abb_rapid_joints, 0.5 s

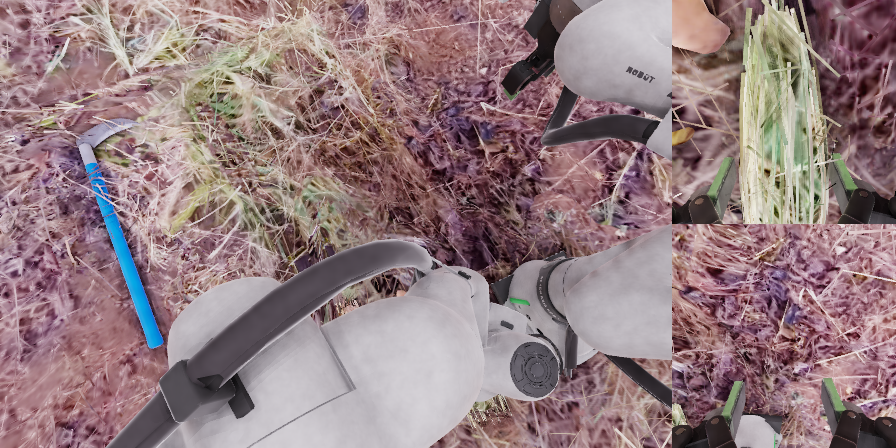R joints 5 -33 -11 -153 -7 120 -8, 360 -351 264, 0 0 -100, 18 -98 0, 71. L joints -38 19 -48 -151 40 160 -120, -33 -99 19, -2 0 -100, 0 -100 0, 82. Camera 143 103 933, 18 -8 -98, -41 -91 0
T_ROB_R: MoveAbsJ [5.4,-33.1,-10.7,-152.7,-7.0,120.2,-8.4], vmax, fine, tool0;
T_ROB_R: g_MoveTo 71.3;
T_ROB_L: MoveAbsJ [-37.8,19.0,-48.0,-151.4,39.6,159.8,-119.9], vmax, fine, tool0;
T_ROB_L: g_MoveTo 82.3;

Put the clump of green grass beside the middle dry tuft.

T_ROB_R: MoveAbsJ [5.4,-33.1,-10.7,-152.7,-7.0,120.3,-8.4], vmax, fine, tool0;
T_ROB_R: g_MoveTo 70.5;
T_ROB_L: MoveAbsJ [-37.0,17.5,-48.4,-152.1,39.2,159.6,-119.4], vmax, fine, tool0;
T_ROB_L: g_MoveTo 90.8;
